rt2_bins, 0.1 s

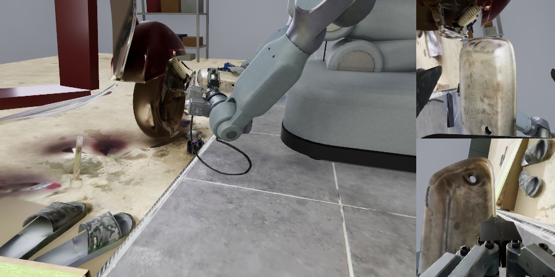R 316 12 319, 28 95 -11, 22 -17 -96, 2. L 309 142 368, 48 -87 12, -19 3 98, 100. Camera 1 1078 578, 28 -88 -39, -95 -31 1

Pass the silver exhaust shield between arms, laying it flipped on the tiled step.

0 121 123 124 114 126 129 255 127 136 127 135 129 128 0
